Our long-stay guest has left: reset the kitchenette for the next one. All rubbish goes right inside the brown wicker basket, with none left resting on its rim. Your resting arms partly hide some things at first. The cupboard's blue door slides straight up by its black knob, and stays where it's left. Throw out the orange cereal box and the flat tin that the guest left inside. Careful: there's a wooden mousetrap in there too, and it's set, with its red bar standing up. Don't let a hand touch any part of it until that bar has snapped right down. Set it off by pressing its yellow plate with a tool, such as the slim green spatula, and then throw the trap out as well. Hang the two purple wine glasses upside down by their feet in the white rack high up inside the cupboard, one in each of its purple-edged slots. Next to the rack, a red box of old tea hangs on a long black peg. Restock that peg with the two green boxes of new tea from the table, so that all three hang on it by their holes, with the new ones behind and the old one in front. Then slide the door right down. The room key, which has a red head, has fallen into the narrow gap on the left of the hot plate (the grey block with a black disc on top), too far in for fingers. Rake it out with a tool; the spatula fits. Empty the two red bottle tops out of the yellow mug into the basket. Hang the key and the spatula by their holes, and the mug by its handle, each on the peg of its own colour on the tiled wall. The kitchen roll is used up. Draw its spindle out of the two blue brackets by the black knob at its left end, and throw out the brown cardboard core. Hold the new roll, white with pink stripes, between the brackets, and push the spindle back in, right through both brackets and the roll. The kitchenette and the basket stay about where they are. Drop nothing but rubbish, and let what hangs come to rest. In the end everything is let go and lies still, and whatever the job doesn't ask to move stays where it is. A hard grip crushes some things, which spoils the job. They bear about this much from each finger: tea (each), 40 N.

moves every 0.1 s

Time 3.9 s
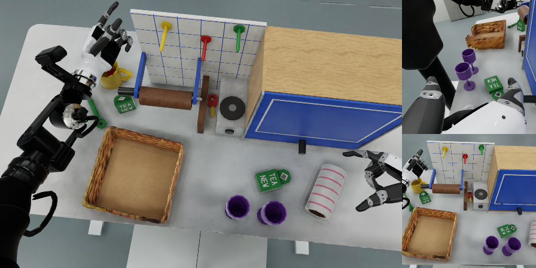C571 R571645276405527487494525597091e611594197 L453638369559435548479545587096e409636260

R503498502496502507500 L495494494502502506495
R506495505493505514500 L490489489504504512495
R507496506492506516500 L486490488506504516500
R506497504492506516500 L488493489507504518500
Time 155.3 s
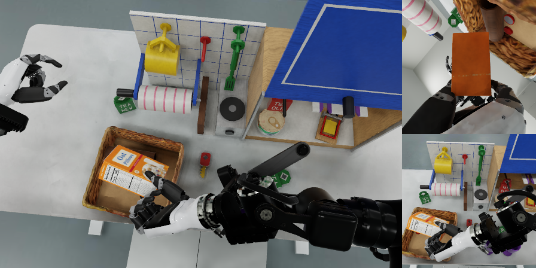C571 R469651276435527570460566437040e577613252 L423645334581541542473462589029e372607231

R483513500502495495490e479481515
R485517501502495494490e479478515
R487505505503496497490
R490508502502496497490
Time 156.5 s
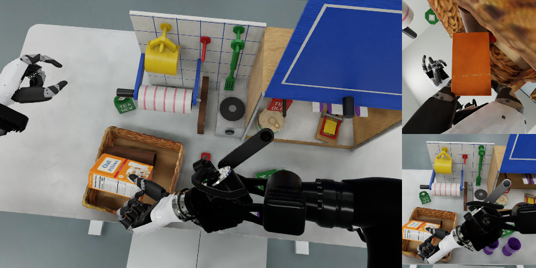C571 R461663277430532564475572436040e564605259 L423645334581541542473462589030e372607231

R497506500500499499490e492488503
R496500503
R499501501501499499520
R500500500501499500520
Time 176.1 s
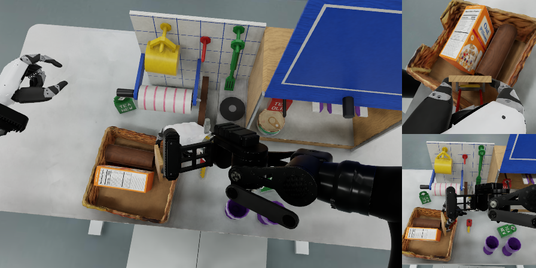C571 R476666292441573465470521593051e566591259 L423645334581541542473462589031e372607231

R500492504498502501490
R500484506496504502490
R502480508496505502490
R504480507496505502490
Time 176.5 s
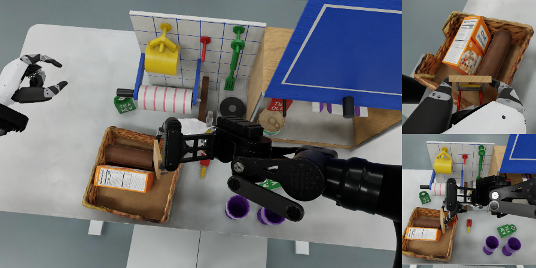C571 R476661294437568464475526593051e567589258 L423645334581541542473462589031e372607231

R505479506496504502490
R505479505496504502490
R508476503494506501490
R510474501492507501490
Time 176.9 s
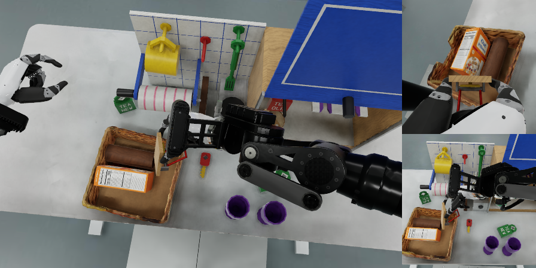C571 R478652295432563463481534592051e570585256 L423645334581541542473462589031e372607231

R511475497490507502490
R512477493487508502490e508478491
R509491491485508502490e502483494
R503500492486508502490
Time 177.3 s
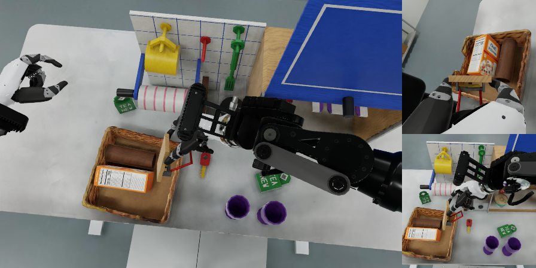C571 R482646291425552459490552585051e572580254 L423645334581541542473462589031e372607231

R500513492488506502490
R497519494490505503490
R495521496490504502490e490506505
R495521497492504502490e488503505
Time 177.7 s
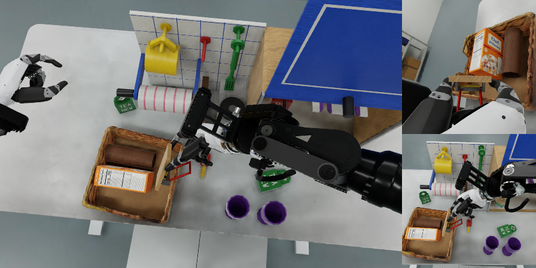C571 R481654289420544458495564577051e570583256 L423645334581541542473462589031e372607231

R492514498495502502490
R494513498496502502490
R496513498496502501490
R498508499497501501490
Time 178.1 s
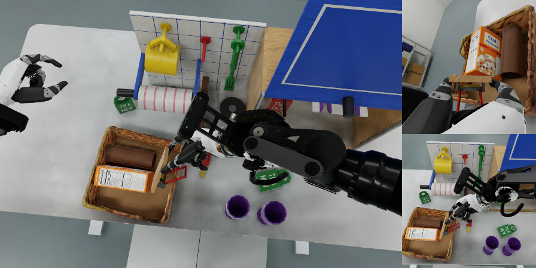C571 R479659289418540458496568573051e568586257 L423645334581541542473462589031e372607231

R498506500498501501490
R498506499e493497502
R498506499498501500490e492496502
R496502501
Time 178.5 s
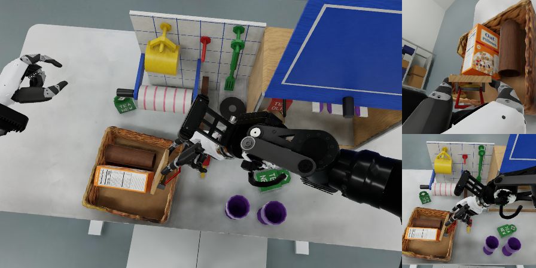C571 R479662288418539459497570572051e566586258 L423645334581541542473462589031e372607231

R497503500499501501490
R498505499
R498505499498501501490
R499502499499500500518
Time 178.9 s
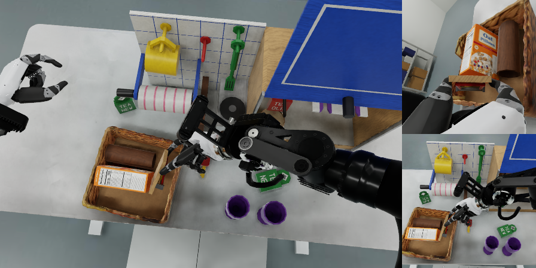C571 R478664289417537459497571571051e566587258 L423645334581541542473462589031e372607231

R499500499499500500518
R500500499499500500513
R500500500500500500505
hold
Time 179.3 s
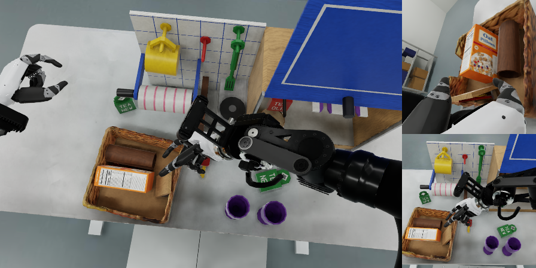C571 R478664289417537459497571570060e566587258 L423645334581541542473462589031e372607231

hold
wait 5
R502491500503499500500
R503482500506498499500
R507477501511497499500
